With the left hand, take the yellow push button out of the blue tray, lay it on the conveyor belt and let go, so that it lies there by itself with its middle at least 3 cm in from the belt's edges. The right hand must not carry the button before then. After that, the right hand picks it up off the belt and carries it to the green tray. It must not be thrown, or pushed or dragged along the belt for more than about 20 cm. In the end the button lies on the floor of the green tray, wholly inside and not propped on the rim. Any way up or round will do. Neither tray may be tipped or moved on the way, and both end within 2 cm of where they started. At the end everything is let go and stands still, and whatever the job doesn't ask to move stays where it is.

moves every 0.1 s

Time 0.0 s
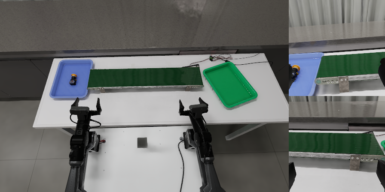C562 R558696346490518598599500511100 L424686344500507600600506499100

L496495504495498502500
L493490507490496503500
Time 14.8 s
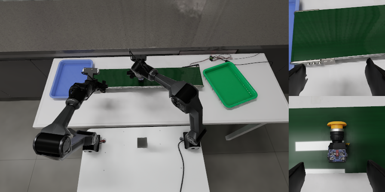C562 R491703390499591541600500501075 L432694371504578562600501493068

R500544512
R500541510
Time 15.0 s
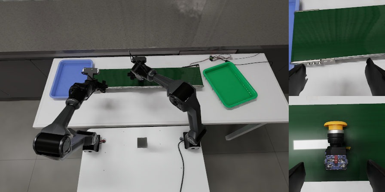C562 R491710391501592540600499501075 L432694371504578562600501493068

R499531507
R499523505
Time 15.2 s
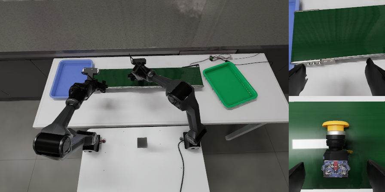C562 R491714392501592540600498502075 L432694371504578562600501493068

R499516504
R500514503
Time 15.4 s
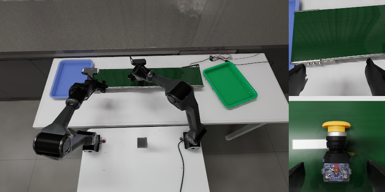C562 R491716393501592540600498503075 L432694371504578562600501493068

R500511502500501501494
R500509501500501500494
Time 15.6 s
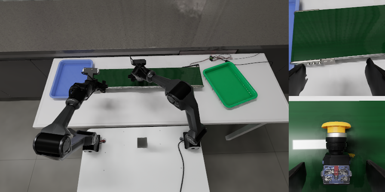C562 R491717393500592540600498502071 L432694371504578562600501493068

R500507500
R500506500
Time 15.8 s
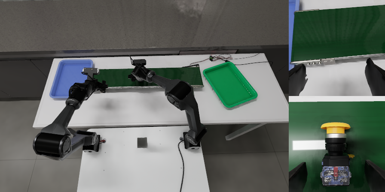C562 R491717394501591540600498502069 L432694371504578562600501493068

R500506499
R499506499
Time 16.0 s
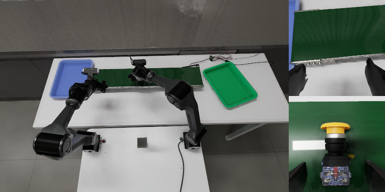C562 R491717393501591540600498502069 L432694371504578562600501493068

R500506499499500500460
R500504499499500501460
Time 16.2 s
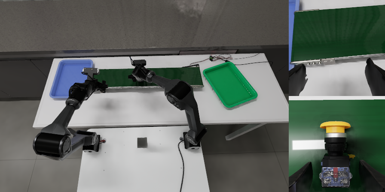C562 R491718393501592540600498502046 L432694371504578562600501493068

R500502499499500501460
R500500500500500501464
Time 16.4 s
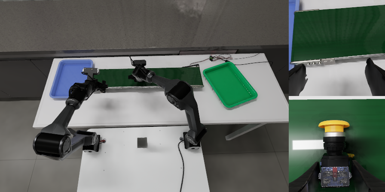C562 R491718393501592540600498502037 L432694371504578562600501493068

R500500500500500500464
R500501499499500500464
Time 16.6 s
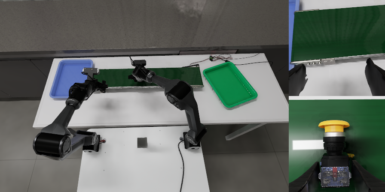C562 R491718393501592540600498502037 L432694371504578562600501493068

R502489499
R505477498
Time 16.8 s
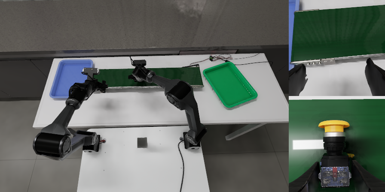C562 R491718393501592539600498502037 L432694371504578562600501493068

R519467495
R532458493
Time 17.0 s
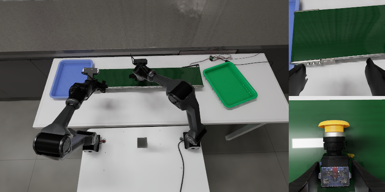C562 R494713393501592539600498502037 L432694371504578562600501493068

R542464492
R548477489
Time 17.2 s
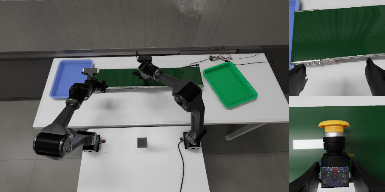C562 R502708391501592539600499501037 L432694371504578562600501493068

R532489492
R514495496
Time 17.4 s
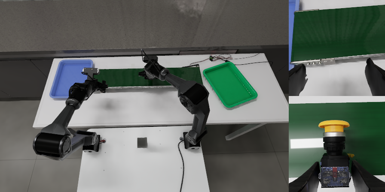C562 R508706390502592538600498500037 L432694371504578562600501493068

R501496500
R498496501
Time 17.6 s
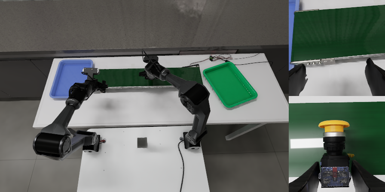C562 R508706390502592538600498501037 L432694371504578562600501493068

R498496501
R498496501
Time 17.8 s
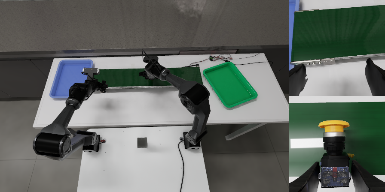C562 R508706390501592538600498501037 L432694371504578562600501493068

R498497501
R498498501
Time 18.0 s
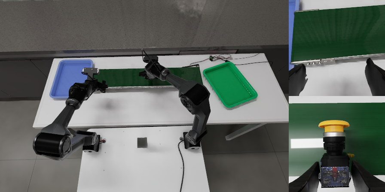C562 R508706390501592539600498502037 L432694371504578562600501493068

R499498501
R499498501
R499499501
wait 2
R518499501500502500490
R537500501500503500490
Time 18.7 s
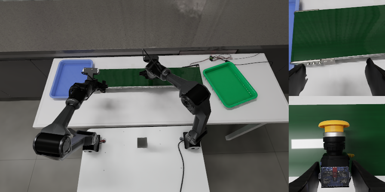C562 R510705390500592539600499501037 L432694371504578562600501493068

R559501501500505500490
R572503500499506499490
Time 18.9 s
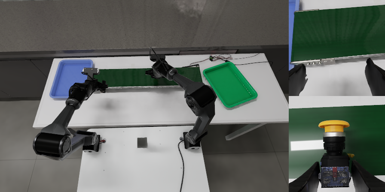C562 R520704391502592540600499498037 L432694371504578562600501493068

R577504500499507499490
R578505501499507500490
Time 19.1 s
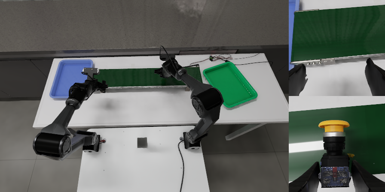C562 R533704391504592540600499493037 L432694371504578562600501493068

R578506501499507500490
R578506501499506500490
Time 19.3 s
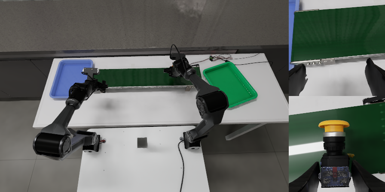C562 R547704392505592540599499489037 L432694371504578562600501493068

R577506500499506500490
R576507501499506501490
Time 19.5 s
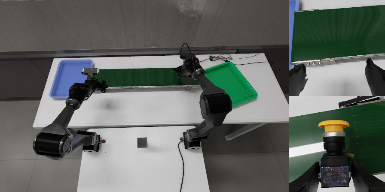C562 R561703392507592539599499485037 L432694371504578562600501493068

R576507501499506501490
R576507501499506501490
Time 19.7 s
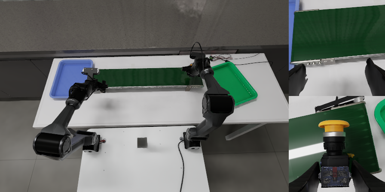C562 R574703392509592539598499481037 L432694371504578562600501493068

R575507503499506502490
R576507505499506502490
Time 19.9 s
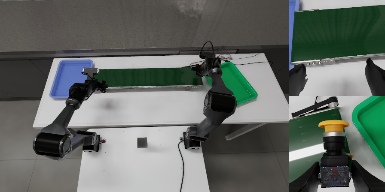C562 R587703393510591539597499477037 L432694371504578562600501493068

R576508506499507502490
R575509504499507503490
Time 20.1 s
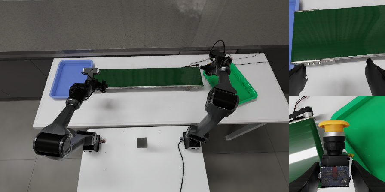C562 R601703394513591539596498473037 L432694371504578562600501493068

R574512503499507503490
R573514503499506504490
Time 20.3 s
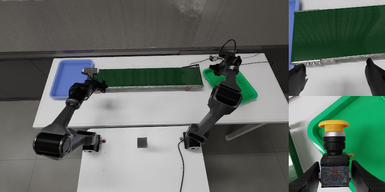C562 R614704394514591538595498469037 L432694371504578562600501493068

R565529504500504504490
R558542504500502504490
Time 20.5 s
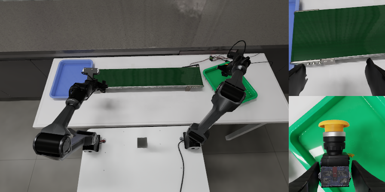C562 R626709394514592537595499467037 L432694371504578562600501493068

R537553504500501504490
R523555505502500503490
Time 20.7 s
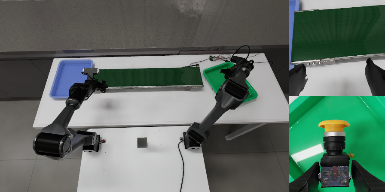C562 R633718394513593535595499468037 L432694371504578562600501493068

R509546506503501502490
R501538505503501502490
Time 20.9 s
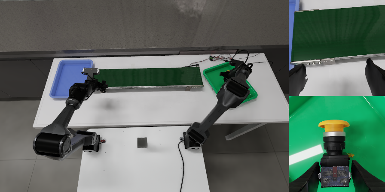C562 R635725395513592536595499469037 L432694371504578562600501493068

R497528503502502502490
R497521503502502502490
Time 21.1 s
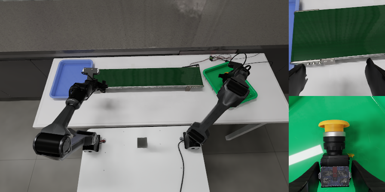C562 R635730395513592536595499469037 L432694371504578562600501493068

R496516502502502502490
R496513502502502503490
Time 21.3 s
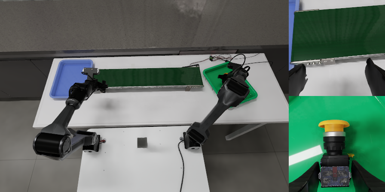C562 R635732395513592537595499469037 L432694371504578562600501493068

R496511502502502503490
R496509502502502503490
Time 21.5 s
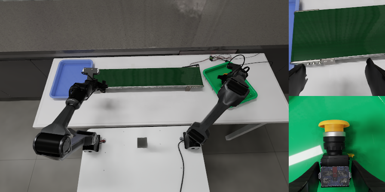C562 R635733395513592537595499469037 L432694371504578562600501493068

R496507501501502503490
R496505500501502503490
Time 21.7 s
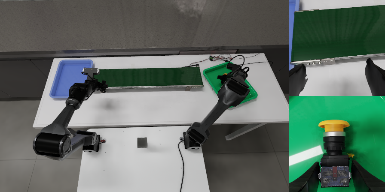C562 R635734395513592537595499469037 L432694371504578562600501493068

R496503500501503503490
R496503500501503503490
R496503500501503503490
R496502500501503503490
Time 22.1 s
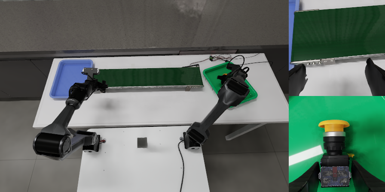C562 R634734395512592537595500469037 L432694371504578562600501493068

R497502500501502502490
R497502500
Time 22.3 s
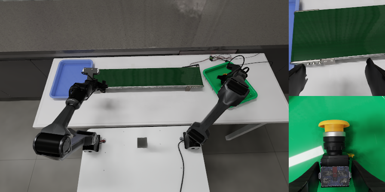C562 R634734396512592538595501468037 L432694371504578562600501493068

R498502500
R498502499
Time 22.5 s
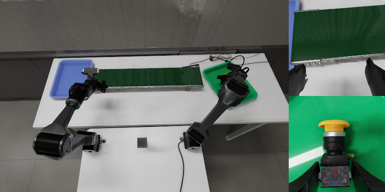C562 R634734396512592538595501467037 L432694371504578562600501493068

R498501499
R498501499
R498501499
R498501499
R498501499
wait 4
R500500500500500500534
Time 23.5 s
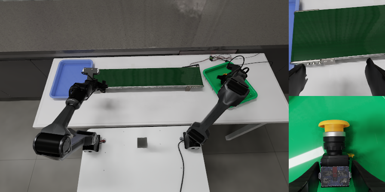C562 R634734396512592538594501467039 L432694371504578562600501493068

R500500500500500500534
R499485497500500500528
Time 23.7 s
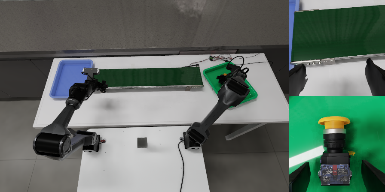C562 R633735395511592537594502467065 L432694371504578562600501493068

R499470495501500499508
R498449491
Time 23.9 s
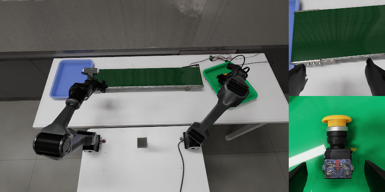C562 R632730394510592537594503467069 L432694371504578562600501493068

R499435488
R499433485
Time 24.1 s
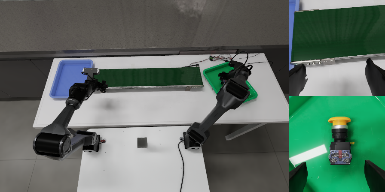C562 R631721392510592537594503467069 L432694371504578562600501493068

R501434486
R503455491
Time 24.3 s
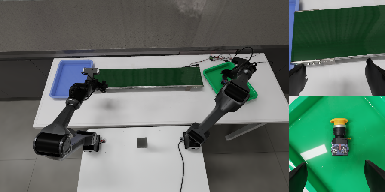C562 R630711390510592538594503467069 L432694371504578562600501493068

R505475496
R506490499
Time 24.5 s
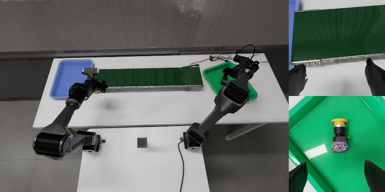C562 R630708389510592537594503467069 L432694371504578562600501493068

R506494500
R507494501
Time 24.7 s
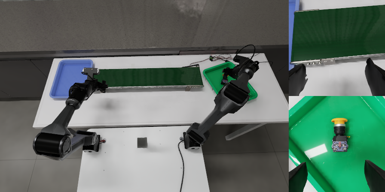C562 R630708389510592537594503467069 L432694371504578562600501493068

R507494501
R506494501
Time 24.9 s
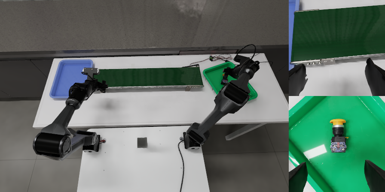C562 R631708389511592538594502467069 L432694371504578562600501493068

R504496501
R502498501
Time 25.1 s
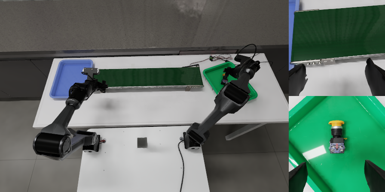C562 R632707389512592538594502467069 L432694371504578562600501493068

hold
hold
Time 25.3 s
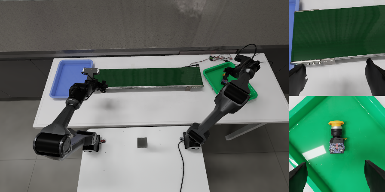C562 R632707389512592538594502467069 L432694371504578562600501493068

hold
hold
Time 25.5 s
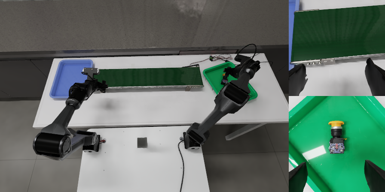C562 R632707389512592538594502467069 L432694371504578562600501493068

hold
hold
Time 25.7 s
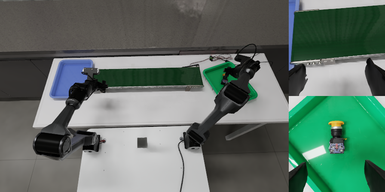C562 R632707389512592538594502467069 L432694371504578562600501493068

hold
hold
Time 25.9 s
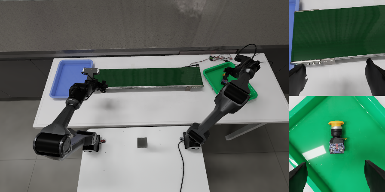C562 R632707389512592538594502467069 L432694371504578562600501493068

hold
hold
